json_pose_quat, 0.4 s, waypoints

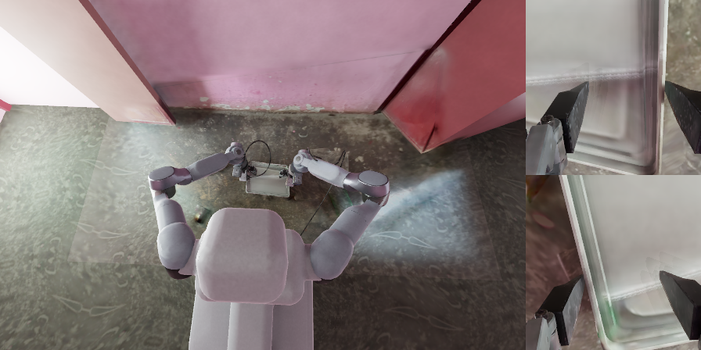R 438 -146 141, 2 23 -97, 8 97 23, 62. L 453 60 141, -2 -22 -97, 9 97 -23, 59. Camera 40 -36 1433, 30 2 -95, 4 -100 -1
{"right": {"position": [0.438, -0.146, 0.141], "rotation": [0.006, 0.041, 0.993, 0.114], "gripper": 0.062}, "left": {"position": [0.453, 0.060, 0.141], "rotation": [0.004, -0.045, -0.993, 0.113], "gripper": 0.059}}

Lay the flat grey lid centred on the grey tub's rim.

{"right": {"position": [0.459, -0.134, 0.137], "rotation": [0.008, 0.042, 0.991, 0.124], "gripper": 0.060}, "left": {"position": [0.470, 0.051, 0.139], "rotation": [0.004, -0.042, -0.992, 0.122], "gripper": 0.057}}
